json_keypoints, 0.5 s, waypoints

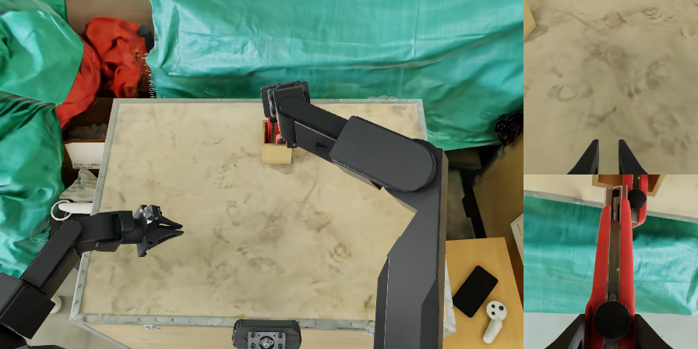R 669 -23 265, 64 6 -77, -16 99 -6, 30. L 382 218 137, 22 -84 -50, -97 -26 0, 12. Camera -10 -10 1207, 45 3 -89, 3 -100 -2
{"right": {"points": [592.4, -30.1, 356.6, 673.2, -48.2, 266.2, 665.2, 1.6, 263.2]}, "left": {"points": [355.5, 318.0, 197.0, 366.5, 213.5, 136.8, 397.8, 221.9, 136.7]}}

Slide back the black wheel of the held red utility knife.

{"right": {"points": [589.9, -24.9, 330.1, 667.5, -27.1, 238.0, 664.1, -7.4, 236.8]}, "left": {"points": [355.8, 318.0, 197.0, 366.8, 213.6, 136.6, 397.6, 221.8, 136.6]}}
